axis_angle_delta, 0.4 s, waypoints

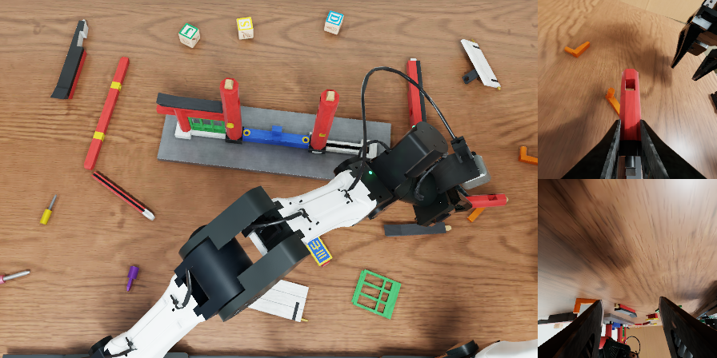R 160 -451 54, 16 47 -87, -94 33 0, 53. L 281 -297 83, -6 -87 -50, -96 -9 27, 20. Camera 31 37 885, 33 -1 -94, 1 -100 1

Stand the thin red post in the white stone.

right position: 0.0 0.0 0.0; rotation: -0.43 -0.90 0.09 0.1; gripper: 5.4
left position: 0.4 5.7 4.4; rotation: -0.35 0.70 0.63 8.7; gripper: 0.7
